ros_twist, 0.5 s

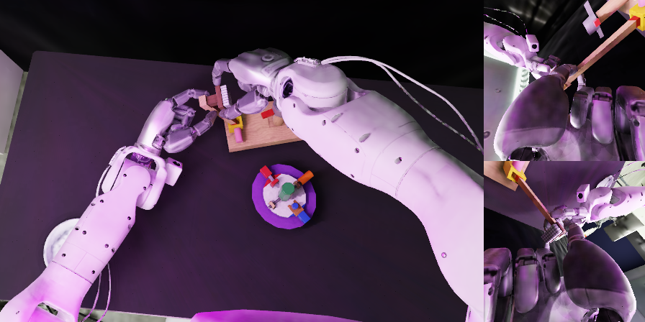R 550 117 223, -14 46 -88, -95 -30 -1, 52, tips -53 -65 201, -49 -128 201, -24 -78 97, -4 -79 90, 16 -86 80. L 547 141 172, 36 -93 -9, 93 37 -5, 8, tips -39 91 190, -40 109 191, -24 82 99, -5 83 92, 16 87 82. Camera 238 50 953, 26 3 -97, 11 -99 0

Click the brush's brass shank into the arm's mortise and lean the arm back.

right_twist: {linear: {x: 0.003, y: -0.014, z: 0.057}, angular: {x: 0.00, y: 0.00, z: 0.00}}
right_gripper: {position: 0.055}
right_thumb: {thumb_x: 0.000, thumb_y: 0.000, thumb_z: 0.000}
right_index: {index_x: 0.000, index_y: 0.000, index_z: 0.000}
right_middle: {middle_x: 0.000, middle_y: 0.000, middle_z: 0.000}
right_ring: {ring_x: 0.000, ring_y: 0.000, ring_z: 0.000}
right_little: {little_x: 0.000, little_y: 0.000, little_z: 0.000}
left_twist: {linear: {x: 0.000, y: 0.000, z: 0.000}, angular: {x: 0.00, y: 0.00, z: 0.00}}
left_gripper: {position: 0.000}
left_thumb: {thumb_x: 0.000, thumb_y: 0.000, thumb_z: 0.000}
left_index: {index_x: 0.000, index_y: 0.000, index_z: 0.000}
left_middle: {middle_x: 0.000, middle_y: 0.000, middle_z: 0.000}
left_ring: {ring_x: 0.000, ring_y: 0.000, ring_z: 0.000}
left_little: {little_x: 0.000, little_y: 0.000, little_z: 0.000}
